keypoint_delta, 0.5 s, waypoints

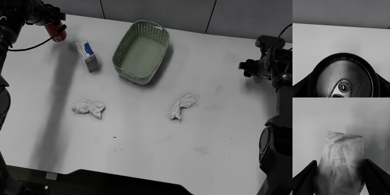R 364 864 421, 6 95 32, 98 0 -19, 53. L -311 774 570, 3 87 50, 100 0 -7, 56. Camera 943, 0 93 36, 100 0 0

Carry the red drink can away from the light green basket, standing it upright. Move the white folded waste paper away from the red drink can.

R516542516512501500499502489 L489538518495502499506502497
